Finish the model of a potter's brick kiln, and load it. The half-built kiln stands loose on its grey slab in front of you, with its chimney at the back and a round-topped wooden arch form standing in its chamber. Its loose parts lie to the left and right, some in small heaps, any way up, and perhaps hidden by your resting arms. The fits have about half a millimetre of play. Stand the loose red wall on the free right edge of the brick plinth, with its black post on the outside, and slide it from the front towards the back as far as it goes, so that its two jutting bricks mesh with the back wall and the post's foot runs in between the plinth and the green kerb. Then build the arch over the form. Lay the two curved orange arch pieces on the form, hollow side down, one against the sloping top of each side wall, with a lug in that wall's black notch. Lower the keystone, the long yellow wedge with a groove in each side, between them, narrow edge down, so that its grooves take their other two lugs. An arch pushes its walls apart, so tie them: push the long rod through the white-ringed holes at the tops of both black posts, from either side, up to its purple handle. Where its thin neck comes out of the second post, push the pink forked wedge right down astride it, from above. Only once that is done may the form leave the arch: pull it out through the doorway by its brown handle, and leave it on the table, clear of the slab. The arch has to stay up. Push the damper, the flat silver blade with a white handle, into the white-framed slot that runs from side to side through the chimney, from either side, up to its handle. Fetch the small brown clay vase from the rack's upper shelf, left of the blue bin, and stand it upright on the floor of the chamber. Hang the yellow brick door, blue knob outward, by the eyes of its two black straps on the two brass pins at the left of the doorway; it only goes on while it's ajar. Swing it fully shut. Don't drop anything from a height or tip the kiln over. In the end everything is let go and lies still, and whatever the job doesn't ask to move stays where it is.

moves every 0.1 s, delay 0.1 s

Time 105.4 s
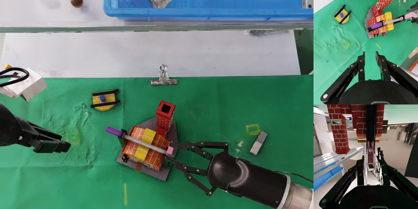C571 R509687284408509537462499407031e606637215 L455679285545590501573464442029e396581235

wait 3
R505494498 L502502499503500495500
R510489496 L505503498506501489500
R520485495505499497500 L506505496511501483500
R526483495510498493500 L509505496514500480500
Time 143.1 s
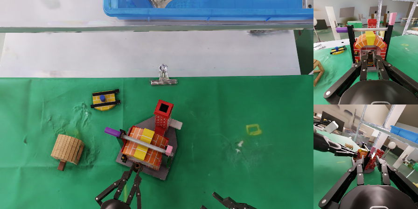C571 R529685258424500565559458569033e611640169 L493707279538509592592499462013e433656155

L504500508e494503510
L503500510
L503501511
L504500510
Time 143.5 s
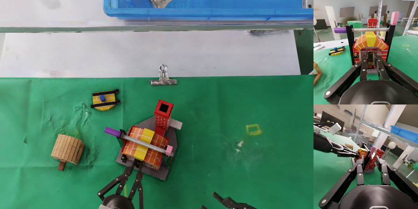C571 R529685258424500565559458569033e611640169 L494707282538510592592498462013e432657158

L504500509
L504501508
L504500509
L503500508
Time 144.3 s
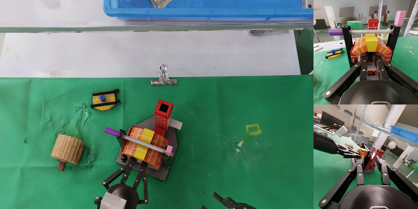C571 R529685258424500565559458569033e611640169 L497707288538509592592498462013e432659163

L501503502
L501504500
L501502500
hold
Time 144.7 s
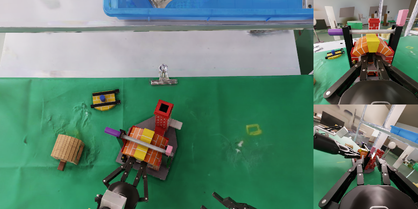C571 R529685258424500565559458569033e611640169 L497708289538509592592498462013e433659164

hold
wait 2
L501501500499500500514
L501501500499500500506
hold
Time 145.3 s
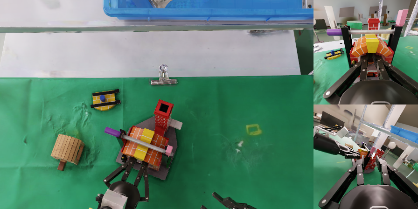C571 R529685258424500565559458569033e611640169 L497708289539510592592498461020e433659164

hold
hold
hold
hold
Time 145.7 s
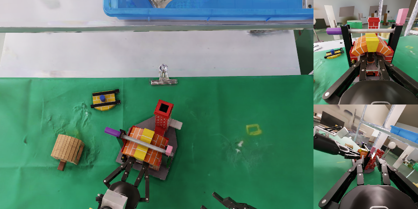C571 R529685258424500565559458569033e611640169 L497708289538510592592498462019e433659164

hold
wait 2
L497499493
L494498486
L490498476
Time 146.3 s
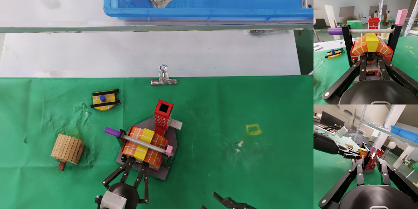C571 R529685258424500565559458569033e611640169 L496708286538510592592498462019e431658162

L488496471
L490482475502506495500
L491467483504512490500
L492454497504518489500
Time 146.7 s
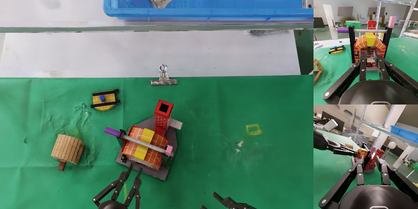C571 R529685258424500565559458569033e611640169 L491701277545505589589491455019e420653162

L496451505502523489500
L495456512497523492500
L493466513493521495500
L492477513489519499500
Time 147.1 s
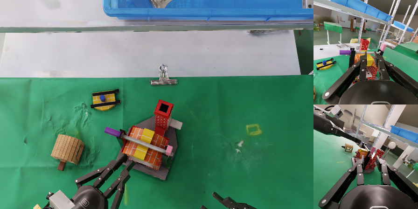C571 R529685258424500565559458569033e611640169 L489684281570501571569474432019e399641180

L491483515487517502500
L490489518485515504500
L489493519483514506500
L488497521481511509500
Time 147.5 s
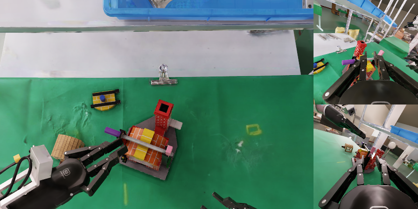C571 R529685258424500565559458569033e611640169 L486679287584517551553456427019e386623199

L486500522481509511500
L486501522481506513500
L486501523481503516500
L486501525481499518500
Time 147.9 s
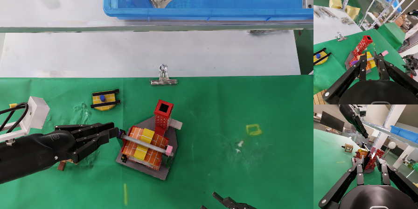C571 R529685258424500565559458569033e611640169 L482679295584541537555443439019e385607213

L487501525482497520500
L486502526484492522500
L486501527486489523500
L485506526489486524500
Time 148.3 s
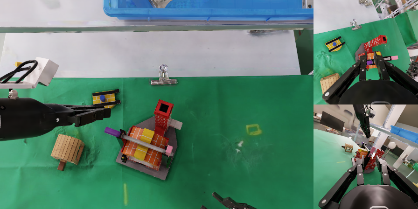C571 R529685258424500565559458569034e611640169 L475681306562574528578447467019e394584231

L485508528492485525500
L486520524494484525500
L487526525496483525500
L489544518500484522500
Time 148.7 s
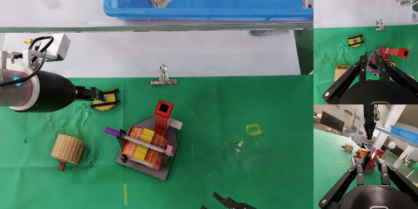C571 R529685258424500565559458569034e611640169 L469688316526592530597474498019e416566246

L491555518505486520500e585502533
L494553509506492514500e570514524
L497547509507496510500e548526518
L500529504505500507500e526520510
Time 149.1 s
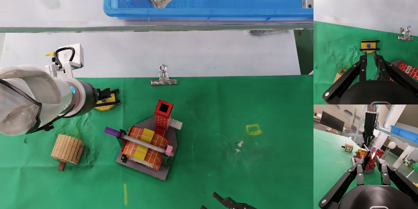C571 R529685258424500565559458569034e611640169 L466707322502592539598491516019e440565256

L501510500502503504500
L498498503
L497498503
L498498503
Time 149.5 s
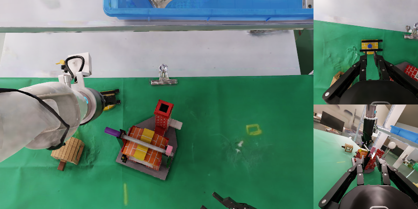C571 R529685258424500565559458569034e611640169 L467710321501592539599494513019e445568258

L498498503
L499498503
L499499502
hold
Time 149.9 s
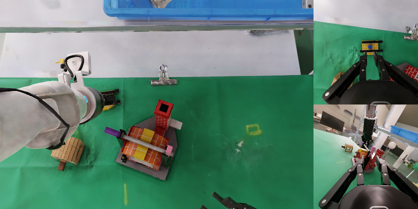C571 R529685258424500565559458569034e611640169 L467710322500592539599494513019e445569258

hold
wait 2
L500509505501500500518
L500517508502500500518
L502519505502500500513
